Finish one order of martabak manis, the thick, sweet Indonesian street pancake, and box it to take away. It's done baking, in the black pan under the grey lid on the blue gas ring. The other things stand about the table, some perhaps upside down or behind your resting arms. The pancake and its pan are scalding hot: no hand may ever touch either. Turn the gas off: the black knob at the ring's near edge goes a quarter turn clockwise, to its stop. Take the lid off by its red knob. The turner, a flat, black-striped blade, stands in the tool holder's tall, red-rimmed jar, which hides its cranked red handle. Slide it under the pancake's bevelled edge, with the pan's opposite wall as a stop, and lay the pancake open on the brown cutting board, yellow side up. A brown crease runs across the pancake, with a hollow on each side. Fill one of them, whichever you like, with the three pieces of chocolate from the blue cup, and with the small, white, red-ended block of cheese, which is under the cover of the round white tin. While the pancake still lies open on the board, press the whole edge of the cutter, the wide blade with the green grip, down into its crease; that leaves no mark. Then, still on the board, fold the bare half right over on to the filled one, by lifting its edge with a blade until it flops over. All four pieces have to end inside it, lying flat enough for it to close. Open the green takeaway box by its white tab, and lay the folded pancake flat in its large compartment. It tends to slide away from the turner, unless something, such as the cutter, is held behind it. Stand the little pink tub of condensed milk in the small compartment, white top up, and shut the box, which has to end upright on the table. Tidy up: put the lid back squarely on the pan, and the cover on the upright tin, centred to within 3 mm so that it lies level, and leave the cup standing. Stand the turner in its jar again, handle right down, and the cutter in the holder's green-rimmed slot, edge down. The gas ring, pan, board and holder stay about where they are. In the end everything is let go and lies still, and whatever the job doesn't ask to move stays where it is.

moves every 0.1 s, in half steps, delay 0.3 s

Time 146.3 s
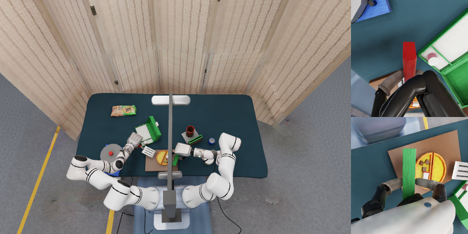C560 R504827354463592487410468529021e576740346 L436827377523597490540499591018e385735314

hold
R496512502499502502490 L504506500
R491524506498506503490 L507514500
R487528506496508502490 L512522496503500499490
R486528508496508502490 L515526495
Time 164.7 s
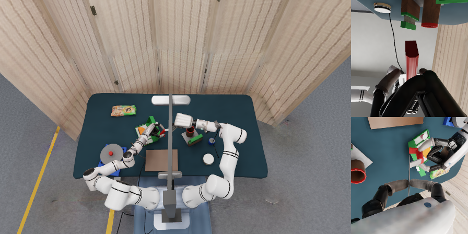C560 R502781391454586522412453503001e575714346 L482801390600509503497507600034e391763305

R497498498 L462486500
R497496498 L425470500
R534496509500512493500 L442452525501498517496
R573494522500524481500 L485440543502500532500
R613492537502534471500 L515442563504504547490
R632490542502540466500 L511460580504502559491
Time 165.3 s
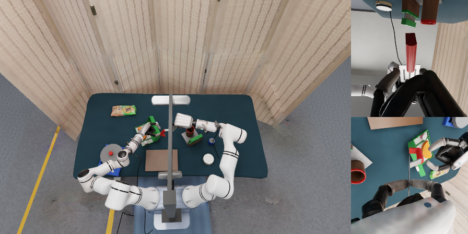C560 R504781391456587523411454505001e576711344 L472796392599512504495508600034e389752309

R638494543502542463500 L512492587505500560486
R635496541501542465500 L515520585505500557491
R579514525501526479500 L514558561501500543494
R527532510501508494500 L517576541501500529500
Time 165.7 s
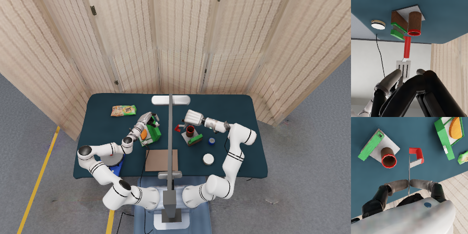C560 R529780399485593532408475529001e580699337 L474788407588548504494503600020e397730329

R500528496 L510610525500500523500
R501510498 L510624522500500519500
L508616514499502513500
L510598511500502512500
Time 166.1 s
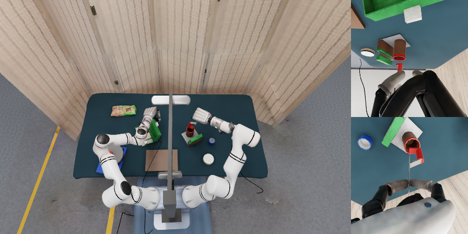C560 R540784402498594534409484539001e581695334 L475803418573568505492500600013e414730340

L507552504500502507500
L507518497
hold
hold
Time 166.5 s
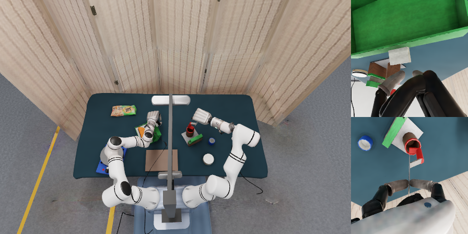C560 R540784402497594534409483539001e581695335 L476822420567574505493500600013e422742342

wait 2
L495518497
L487534494
L472522485
L462496478
L441470477
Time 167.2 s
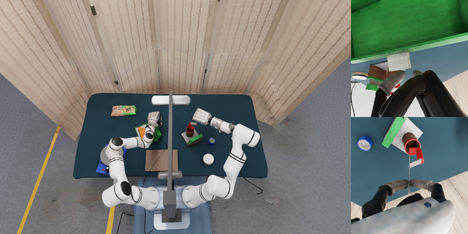C560 R540784402497594534409483539001e581695335 L475825420567574505493499600013e421743341

L424460474
L409464469
L402474465
L399496461
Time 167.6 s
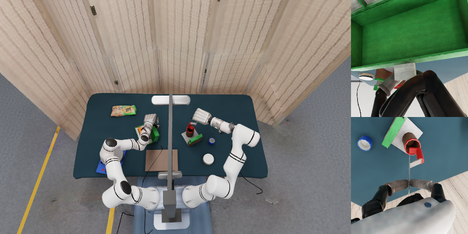C560 R540784402497594534409483539001e581695335 L467821415567574504494500600013e412741338

L402512460
L408534459
L413546462
L432550469
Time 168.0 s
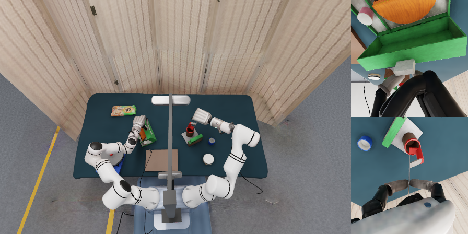C560 R540784402497594534409483539001e581695335 L448818407567574505494499600013e398737329

L449546476
L463502480
L461460483499498502500
L459418510500498519514
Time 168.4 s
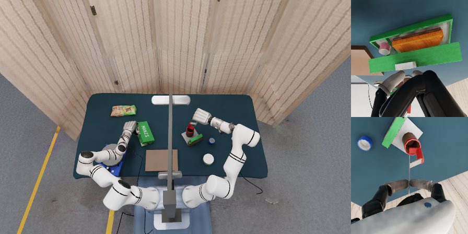C560 R540784402497594534409483539001e581695335 L434827401567574505493499600013e389738320

L460400530498498534514
L470384548498500541528
L472384553498500546525
L478400547499500539527
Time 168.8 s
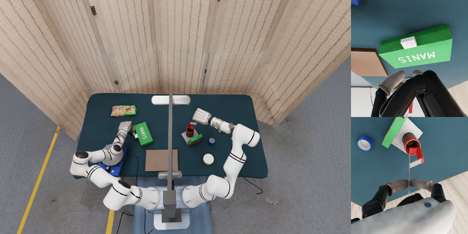C560 R540784402497594534409483539001e581695335 L427815401557582503493501600018e390726321

L485414540502500532519
L490454520501498517510
L499482509501498503505
hold
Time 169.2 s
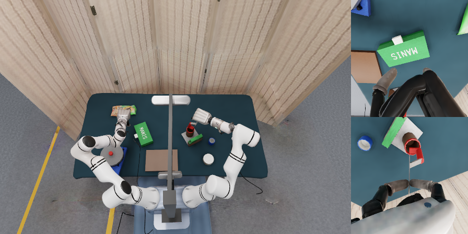C560 R540784402497594534409483539001e581695335 L421796410531595501494501600052e401705328

hold
hold
hold
R500506500
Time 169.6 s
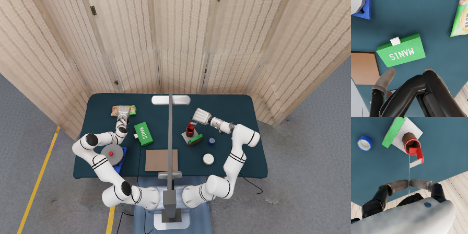C560 R540784402497594534409483539001e581695335 L421793411530595502493500600053e405702329

R500512500499502497500
R500516500
R500510500
R501510498
R504514500499502497500
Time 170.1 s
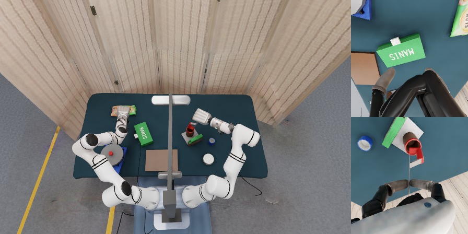C560 R540786403498594534410484540001e581696335 L421793411530595502493500600053e405702329

R503516499
R502516497
R502512497499502497500
R497510501497502493500
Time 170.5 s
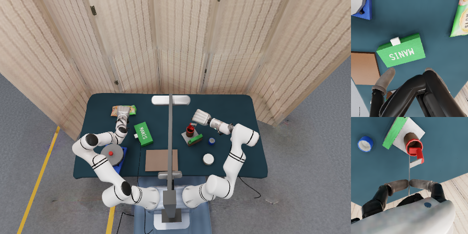C560 R540788403499594534410485540001e580697336 L421793411530595502493500600053e405702329

R492508505495500490500
R495506504496500491500
R494506506496500491500
R492506505496500491500
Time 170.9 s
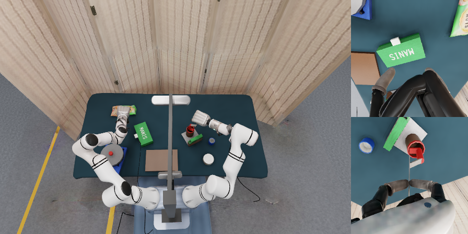C560 R539790402503595532409489541001e579697337 L421793411530596502493500600053e405702329

R490506505496500491500
R492508505496502491500
R493510503495500492500
R494512501497500493500
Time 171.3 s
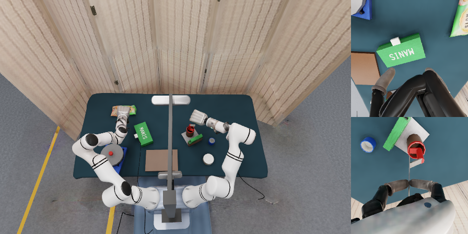C560 R537791404508595530409495541001e576695337 L421793411530596502493500600053e405702329

R493514503498500492500
R493516503497500493500
R494512501
R497512501
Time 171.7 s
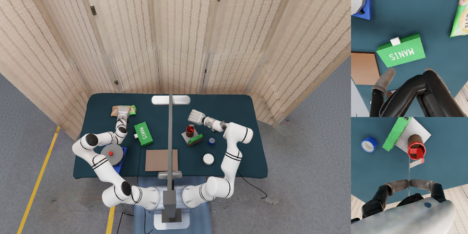C560 R536793404513595528409500542001e573695338 L421793411530596502493500600053e405702329

R499514502
R500516500
R501514498
R500514500
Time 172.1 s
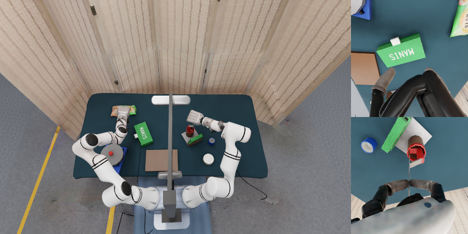C560 R535796405514595527409502541001e572696339 L421793411530596502493500600053e405702329

R502516501
R500516500
R500514500
R500514500
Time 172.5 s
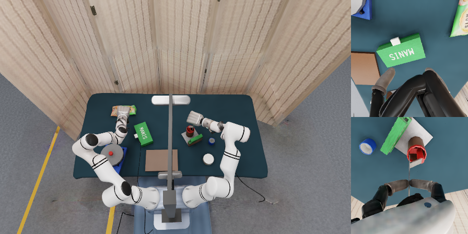C560 R535799405514595527409502541001e572698341 L421793411530596502493500600053e405702329

R500514500
R500514500
R500514500
R500516500
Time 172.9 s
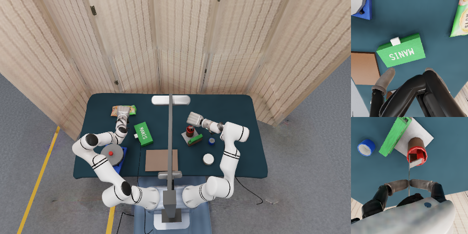C560 R535802405514595527409502541001e572701342 L421793411530596502493500600053e405702329

R500516500
R500514500
R500514500
R500514500
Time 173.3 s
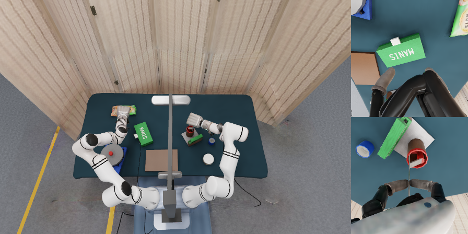C560 R535805405514595527409502541001e572703343 L421793411530596502493500600054e405702329

R500514500
R500512500
R500512500
R500506500
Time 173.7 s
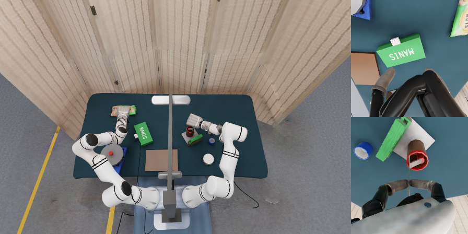C560 R535807405514595527409502541001e572705344 L421793411530596502493500600054e405702329

hold
hold
hold
R500500500501500498538
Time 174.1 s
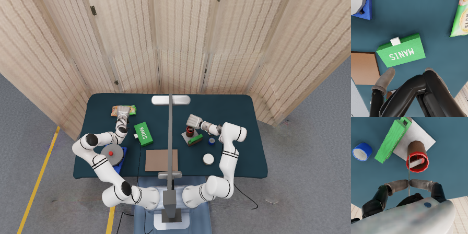C560 R535809405514595527409502541001e572707345 L421793411530596502493500600054e405702329

R500500500501500498538
R498500499498500499522
R501502498498500499506
hold
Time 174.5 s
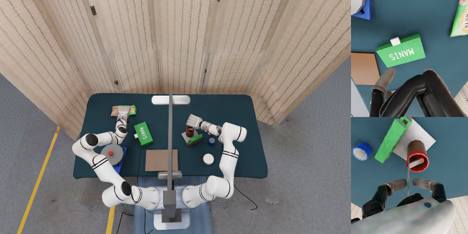C560 R535809405514595527409502541028e572707345 L421793411530596502493500600054e405702329

R504502498
R503502499
R503478499
R504454498
R516430505501500498508
R530424509501500498508
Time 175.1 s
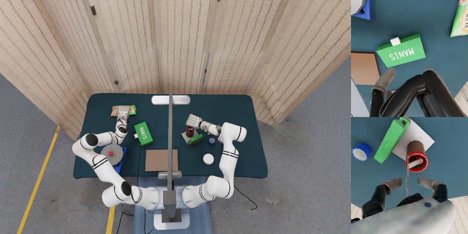C560 R534807405514595526409502542030e572704343 L421793411530596502493500600054e405702329

R551424520502498497517
R567428525502498497515
R565442524502498497515
R553454517500498496511
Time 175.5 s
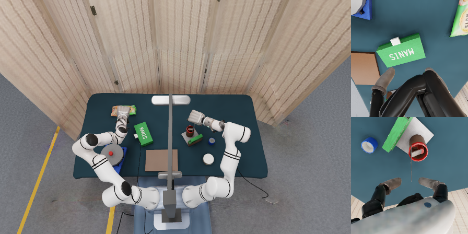C560 R539792407513596526409501542040e573696339 L421793411530596502493500600054e405702329

R529478506500498496507
R512494503
hold
hold
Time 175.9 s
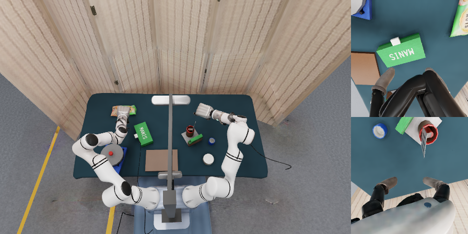C560 R550782411515595527409502542052e574692336 L421793411530596502493500600054e405702329

hold
hold
hold
hold
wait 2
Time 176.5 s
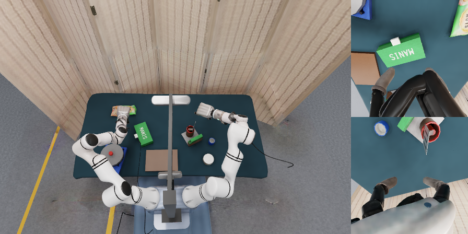C560 R550783411515595527409503541052e575692336 L421793411530596502493500600054e405702329

hold
hold
hold
hold
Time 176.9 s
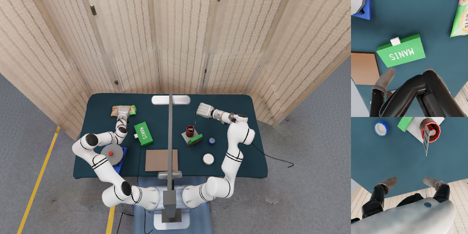C560 R550783411515595527409503541052e574692336 L421793411530596502493500600054e405702329

hold
hold
hold
hold
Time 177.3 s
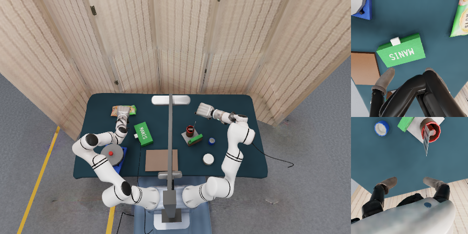C560 R550783411515595527409503541052e574692336 L421793411530596502493500600054e405702329

hold
hold
hold
hold
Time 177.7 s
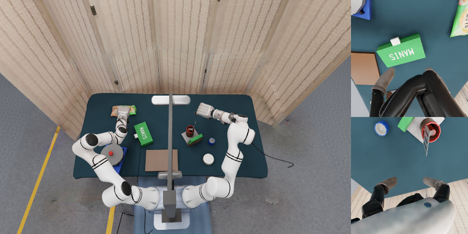C560 R550783411515595527409503541052e574692336 L421793411530596502493500600054e405702329

done
